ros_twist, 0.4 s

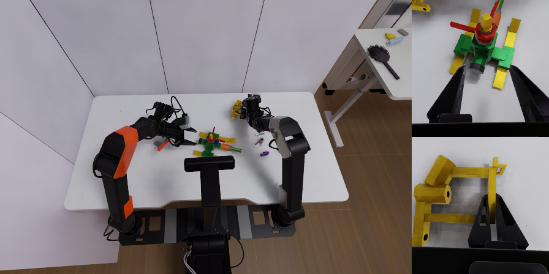R 497 -245 28, 75 -13 -65, -19 -98 -2, 9. L 314 41 101, 1 -82 -57, -100 -1 0, 59. Camera -144 24 921, 49 -3 -87, -5 -100 1

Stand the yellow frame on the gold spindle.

right_twist: {linear: {x: 0.001, y: 0.001, z: 0.003}, angular: {x: 0.00, y: 0.01, z: 0.00}}
right_gripper: {position: 0.000}
left_twist: {linear: {x: 0.000, y: 0.000, z: 0.000}, angular: {x: 0.00, y: 0.00, z: 0.00}}
left_gripper: {position: 0.060}
